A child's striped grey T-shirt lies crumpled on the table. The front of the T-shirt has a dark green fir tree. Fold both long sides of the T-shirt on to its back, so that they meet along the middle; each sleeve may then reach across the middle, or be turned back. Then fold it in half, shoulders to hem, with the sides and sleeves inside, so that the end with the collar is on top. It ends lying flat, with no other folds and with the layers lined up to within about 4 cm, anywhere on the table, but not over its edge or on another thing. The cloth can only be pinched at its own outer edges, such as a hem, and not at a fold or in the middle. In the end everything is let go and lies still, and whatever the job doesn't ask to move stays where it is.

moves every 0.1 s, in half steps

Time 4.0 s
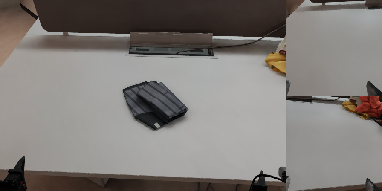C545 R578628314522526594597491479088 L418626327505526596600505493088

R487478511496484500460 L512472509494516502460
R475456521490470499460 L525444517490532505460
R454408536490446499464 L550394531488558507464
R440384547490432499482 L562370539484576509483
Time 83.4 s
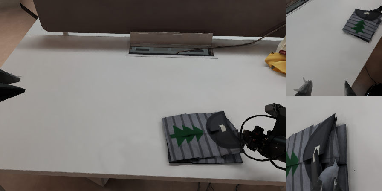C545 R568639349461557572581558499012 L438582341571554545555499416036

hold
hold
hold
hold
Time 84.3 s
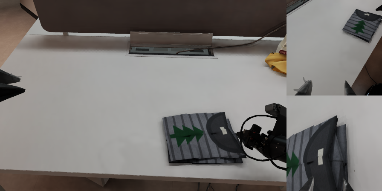C545 R568639349461557572582558499035 L438582341571554545555499416036

hold
hold
hold
hold
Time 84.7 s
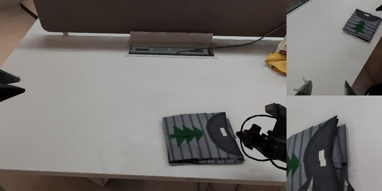C545 R568639349461557572582558499036 L438582341571554545555499416036

R504472492
R509444484
R503410474504490496500
R494396464506480492500
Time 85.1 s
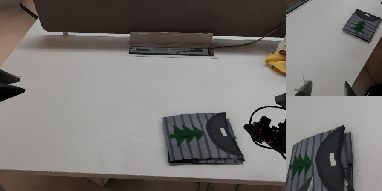C545 R570625347460555573583556503036 L438582341571554545555499416036

R474398463513464481500
R458410464519450473500
R452416464522444469500
R450412465524442467500
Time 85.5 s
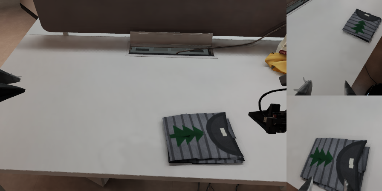C545 R564606342449552568585538536036 L438582341571554545555499416036

R450410465526440467500
R448410465526440467500
R454426468521448471500
R463442472517456477500
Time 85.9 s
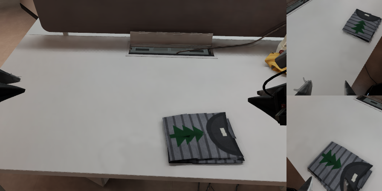C545 R557588337438553558572510568036 L438582341571554545555499416036

R473462477509468484500
R477472481505476490500
R485488487502486496500
R492498492498494500500
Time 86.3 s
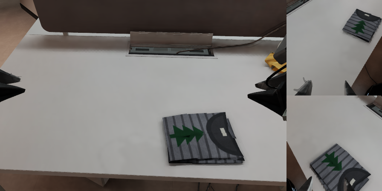C545 R554583335435554553563501577036 L438582341571554545555499416036

R496502496
R496500496
R496500496
R496500498
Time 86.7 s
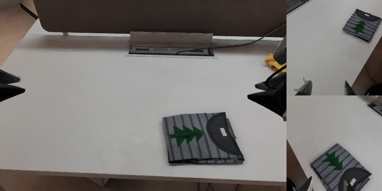C545 R554583335434555552563502578036 L438582341571554545555499416036

hold
hold
hold
hold
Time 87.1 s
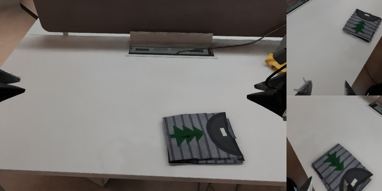C545 R553583335434555551563503578036 L438582341571554545555499416036

hold
hold
hold
hold
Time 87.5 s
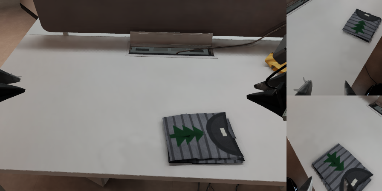C545 R553583335434555551563503578036 L438582341571554545555499416036

hold
hold
hold
hold
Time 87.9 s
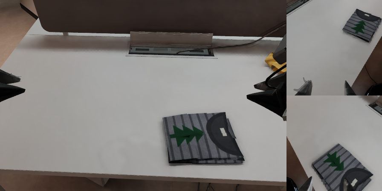C545 R553583335434555551563503578036 L438582341571554545555499416036

hold
hold
hold
hold
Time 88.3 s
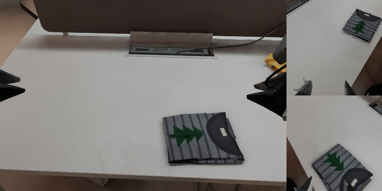C545 R553583335434555551563503578036 L438582341571554545555499416036

done
